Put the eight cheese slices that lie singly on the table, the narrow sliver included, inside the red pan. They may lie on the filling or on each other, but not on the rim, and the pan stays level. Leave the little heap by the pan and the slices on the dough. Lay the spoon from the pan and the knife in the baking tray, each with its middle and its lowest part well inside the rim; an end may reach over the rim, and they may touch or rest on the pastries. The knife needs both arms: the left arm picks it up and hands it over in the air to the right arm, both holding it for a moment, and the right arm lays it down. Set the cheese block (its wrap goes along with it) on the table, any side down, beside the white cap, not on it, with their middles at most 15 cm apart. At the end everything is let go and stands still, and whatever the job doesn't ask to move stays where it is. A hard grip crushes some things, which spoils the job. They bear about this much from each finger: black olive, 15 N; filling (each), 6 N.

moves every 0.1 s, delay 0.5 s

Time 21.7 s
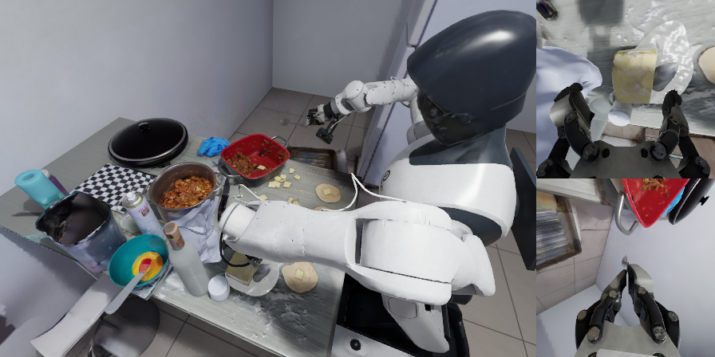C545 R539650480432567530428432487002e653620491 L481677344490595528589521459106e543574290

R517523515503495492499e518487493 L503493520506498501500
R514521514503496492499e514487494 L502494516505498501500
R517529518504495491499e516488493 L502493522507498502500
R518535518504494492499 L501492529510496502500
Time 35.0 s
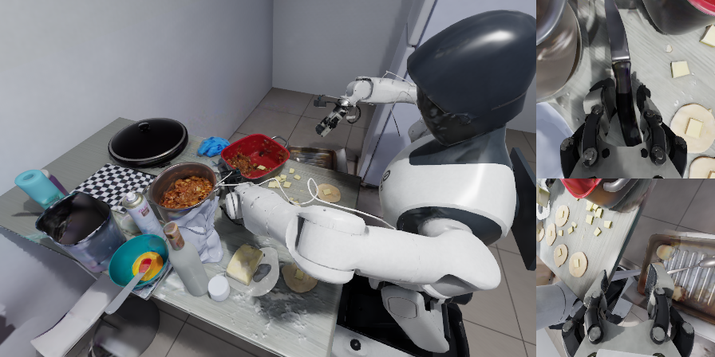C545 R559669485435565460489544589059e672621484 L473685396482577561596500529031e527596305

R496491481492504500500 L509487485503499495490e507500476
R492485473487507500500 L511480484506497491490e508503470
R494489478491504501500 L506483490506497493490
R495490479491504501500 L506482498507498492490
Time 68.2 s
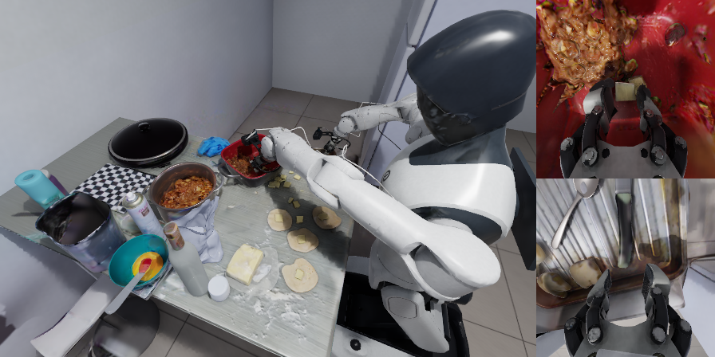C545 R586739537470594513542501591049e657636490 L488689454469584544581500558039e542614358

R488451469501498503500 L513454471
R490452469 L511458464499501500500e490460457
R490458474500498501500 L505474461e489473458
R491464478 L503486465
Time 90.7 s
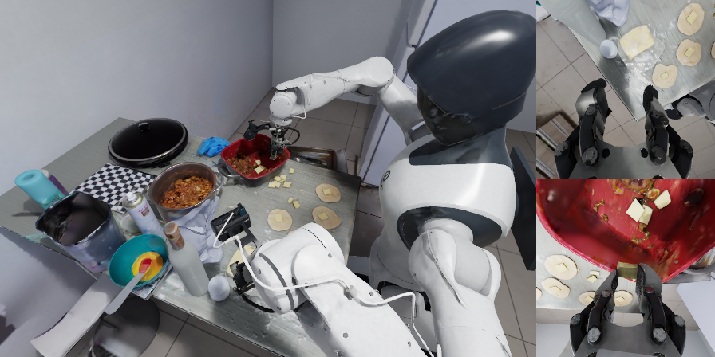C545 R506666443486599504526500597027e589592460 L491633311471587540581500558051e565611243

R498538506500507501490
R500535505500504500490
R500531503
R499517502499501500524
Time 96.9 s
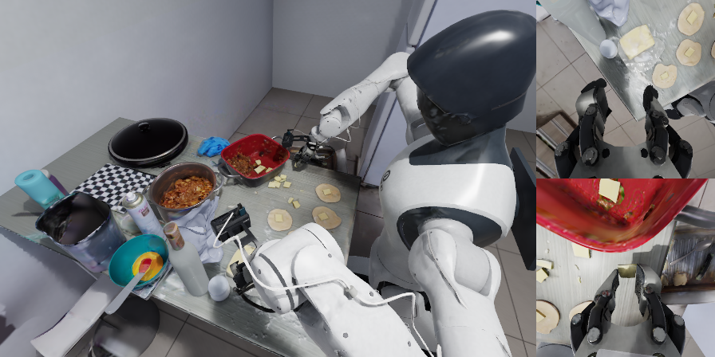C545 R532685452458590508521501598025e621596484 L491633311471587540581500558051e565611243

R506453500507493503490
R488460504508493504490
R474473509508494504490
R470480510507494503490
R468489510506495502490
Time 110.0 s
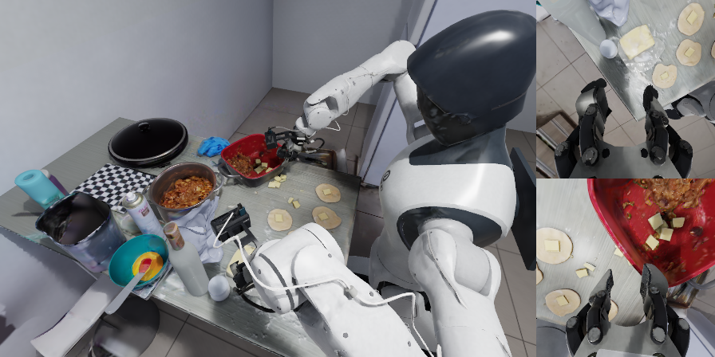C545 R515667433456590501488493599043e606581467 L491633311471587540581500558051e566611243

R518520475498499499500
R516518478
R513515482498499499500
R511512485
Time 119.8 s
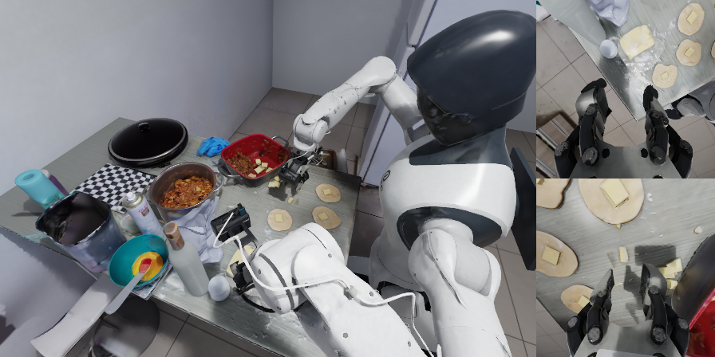C545 R524683414480594472417499556040e597596472 L491633311471587540581500558051e566611243

R502504499
R500502501
hold
hold
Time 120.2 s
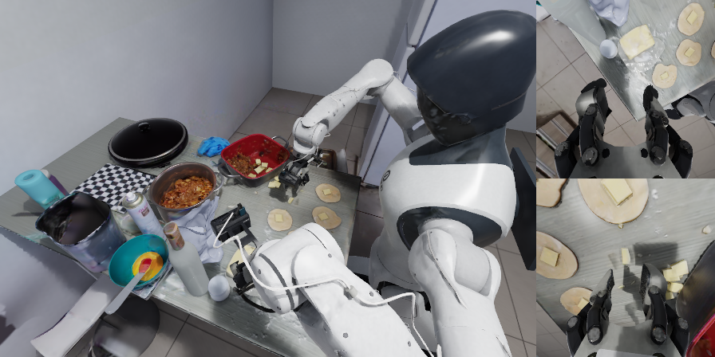C545 R524685413481594472418500557040e596598472 L491633311471587540581500558051e566611243

hold
hold
hold
R499508498501497500492
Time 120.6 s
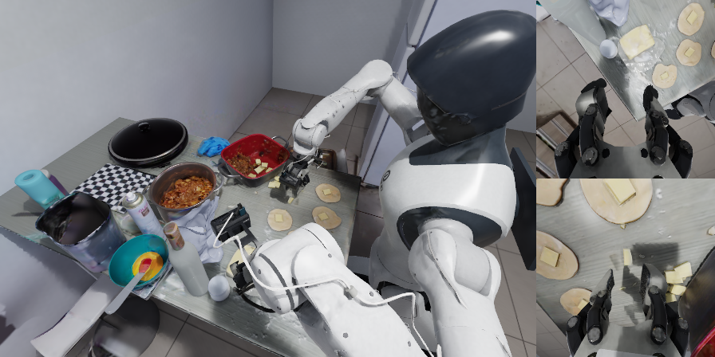C545 R525687413482594471417501556040e596599472 L491633311471587540581500558051e566611243

R497516496501494500492
R497521494501495499493
R497522494
R499516495
R500509497
R499504499
R499502499e499505502
R500502499500500500468
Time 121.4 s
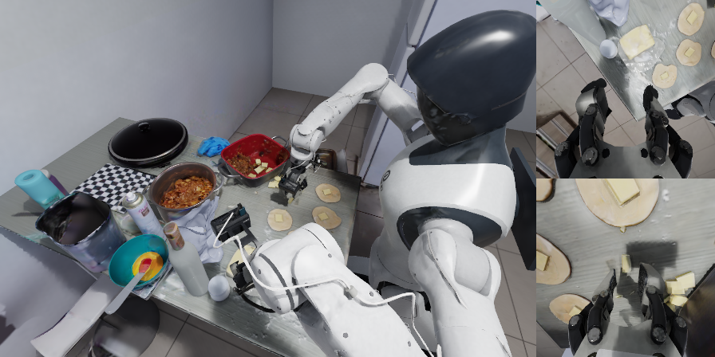C545 R523693412484594471414501551033e593601471 L491633311471587540581500558051e566611243

R500500499499500500468
R500500500500500500481
R500500500500500500485
R501493502500500500485
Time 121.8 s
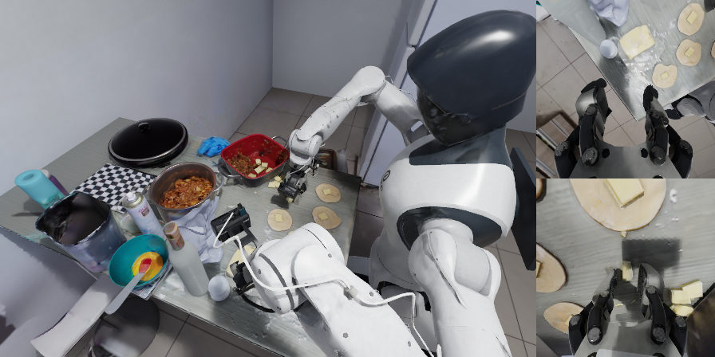C545 R523696411484595472414501551032e591603470 L491633311471587540581500558051e566611243

R502487503500500500485
R503478505
R504474506
R502476506
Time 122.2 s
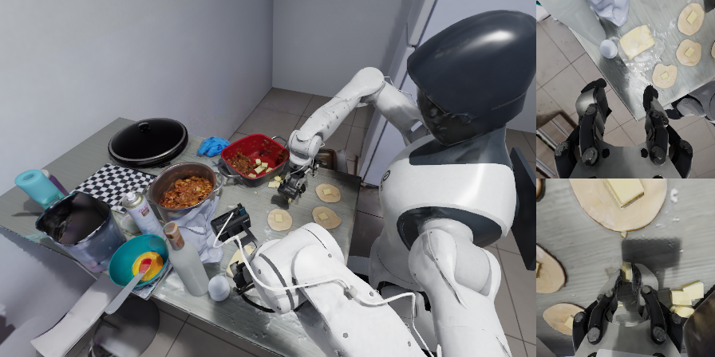C545 R523697411484595471414501551015e591604471 L491633311471587540581500558051e566611243

R502480505
R502489503
R500495500e502503503
R501498499e500504503
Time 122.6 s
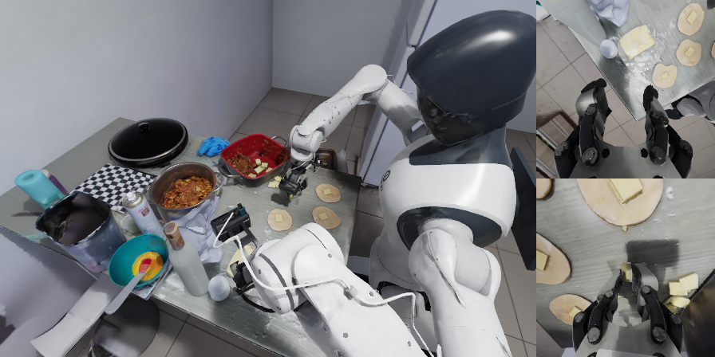C545 R524691412485595472414502551015e593602472 L491633311471587540581500558051e566611243

hold
hold
hold
hold
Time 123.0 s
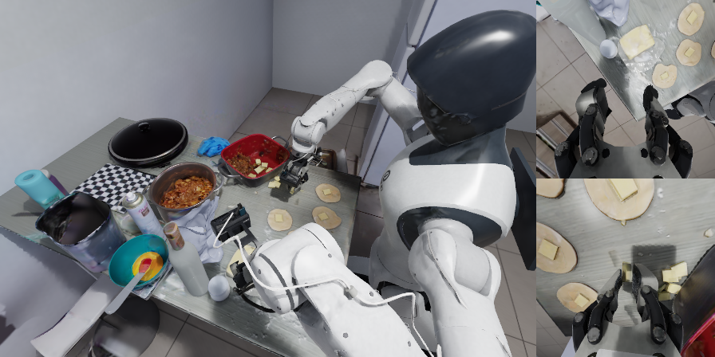C545 R525685414484595472414501551015e596600473 L491633311471587540581500558051e566611243

hold
R494492505500500502490
R488483509500501503490
R478470517500502506490
R472461521500502508490
R468461529500503510490
R468465534500503510490e508505508
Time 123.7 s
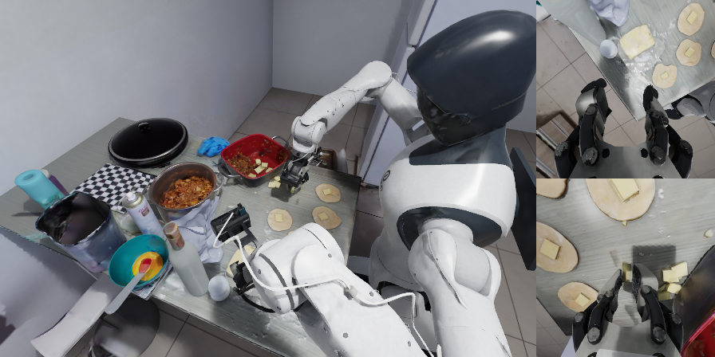C545 R525684414484594471414501551015e597600474 L491633311471587540581500558051e566611243

R474478536500503508490e507510510
R479488532499503507490
R482494531500502506490
R489496520500501503490
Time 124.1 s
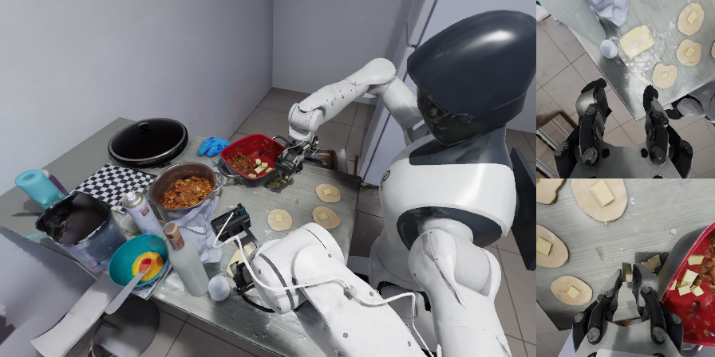C545 R517673421476593472415494552015e599598474 L491633311471587540581500558051e566611243

R489501520499502503490
R485505526499502505490
R482507534500502506490
R480517522500502506490
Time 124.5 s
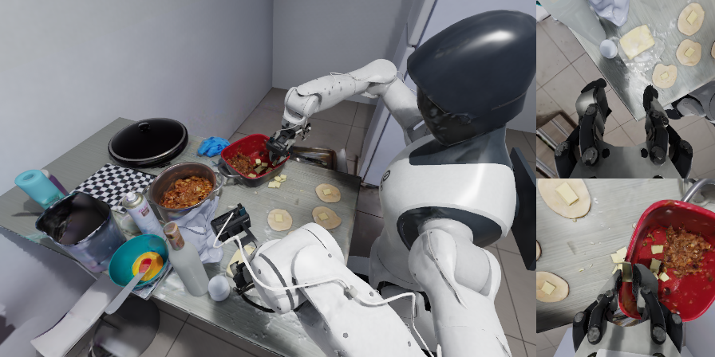C545 R506665434464589473418484555015e602601477 L491633311471587540581500558051e566611243

R478526511500503506490e492523504
R480531504500502506490e490525502
R481530497499501506490
R483532494499502505490
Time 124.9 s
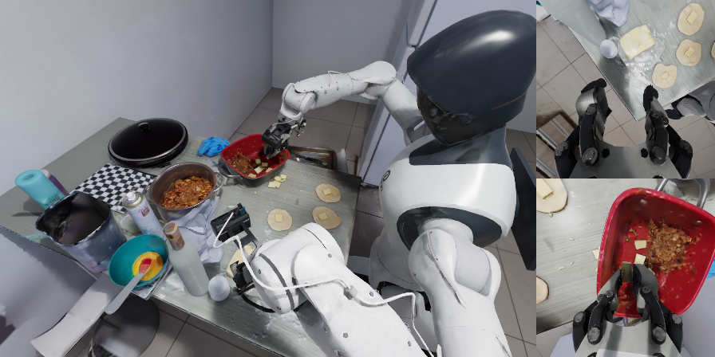C545 R500665444458587473420478556015e602604479 L491633311471587540581500558051e566611243

R485530492499501504490
R487528493
R487525495
R492515497501500500535
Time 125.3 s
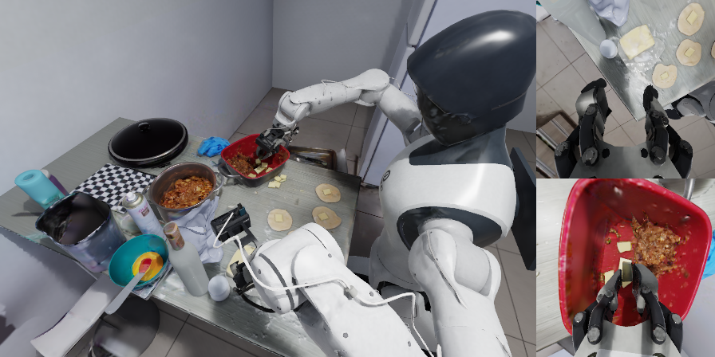C545 R491674448448582475424470558015e600611480 L491633311471587540581500558051e566611243

R498506499501501500535e498507500
R506492503499503499529e507502505
R513484504497505497510
R520469509495508497500
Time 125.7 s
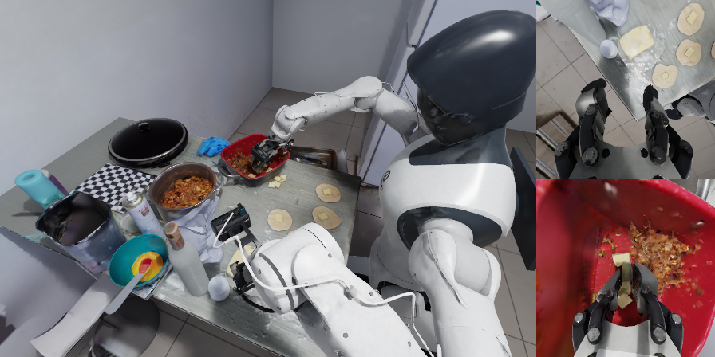C545 R485685446444579475427467560015e596616479 L491633311471587540581500558051e566611243

R526459510494510496500
R532458513494512496500
R535461512495512496500
R535471510495510496500
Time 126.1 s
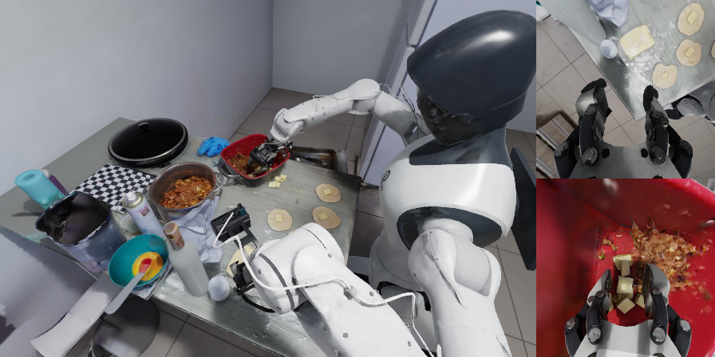C545 R486686446445580476428468562048e596618479 L491633311471587540581500558051e566611243

R532478508496508497500e528503512
R531483507496508497500e526506510
R534476508494509496500
R539469511494511495500
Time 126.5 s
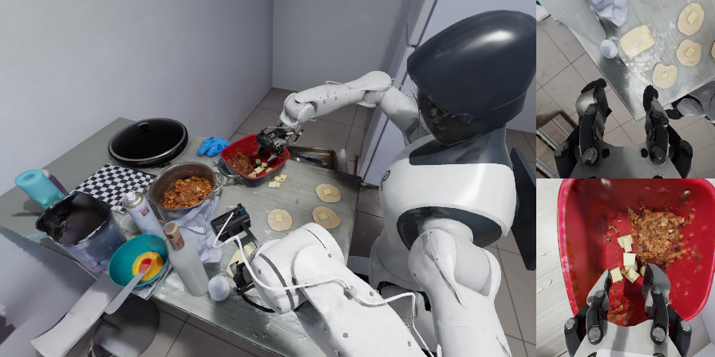C545 R498672451447582479437479575049e606613484 L491633311471587540581500558051e566611243

R538463513495512496500
R538464512495511496500
R529471510496508497500
R521477508497506498500
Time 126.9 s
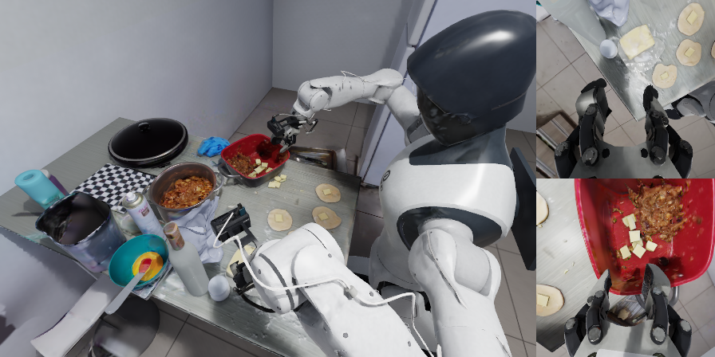C545 R512664454450584480447488584049e618613489 L491633311471587540581500558051e566611243

R511488504498503499500
R503494501
hold
hold
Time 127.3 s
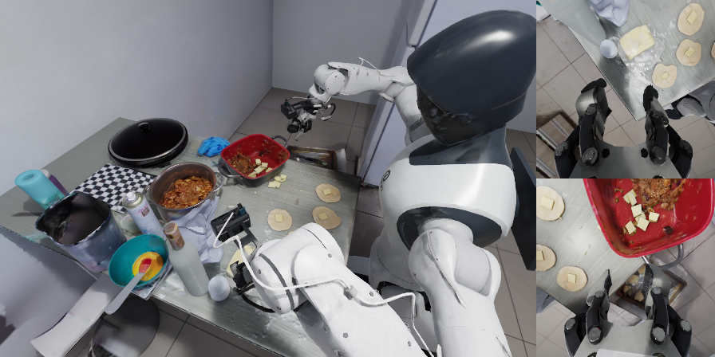C545 R527651459453586481461499592049e629612491 L491633311471587540581500558051e566611243

hold
hold
hold
hold
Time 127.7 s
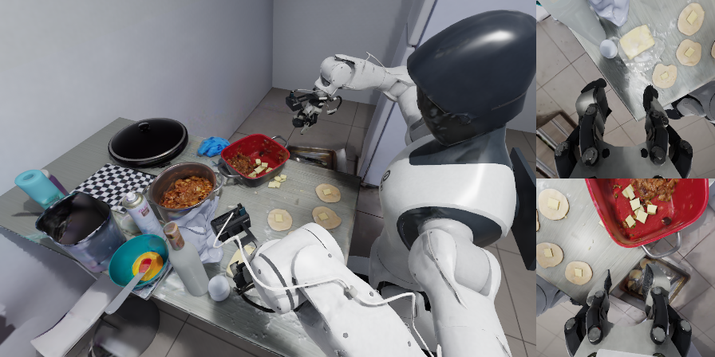C545 R531647461454587481465501594049e633612491 L491633311471587540581500558051e566611243

hold
hold
hold
hold
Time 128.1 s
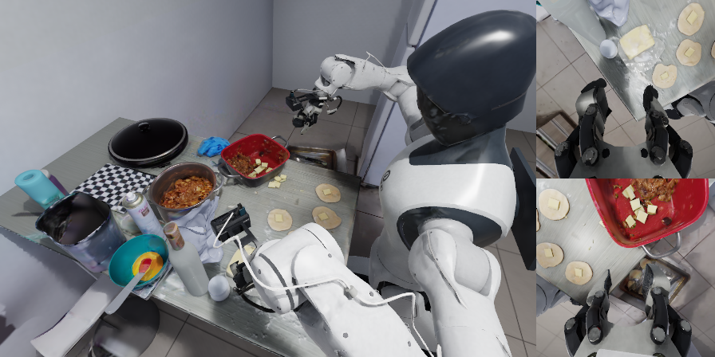C545 R531647461454587481465501593049e633612491 L491633311471587540581500558051e566611243

hold
hold
hold
hold
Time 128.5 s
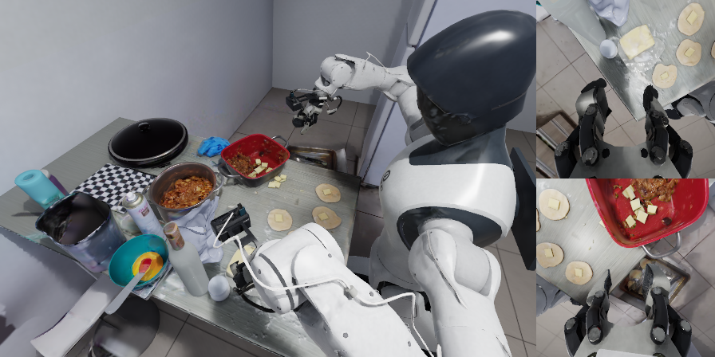C545 R531646461454587481464501593049e633611491 L491633311471587540581500558051e566611243

done
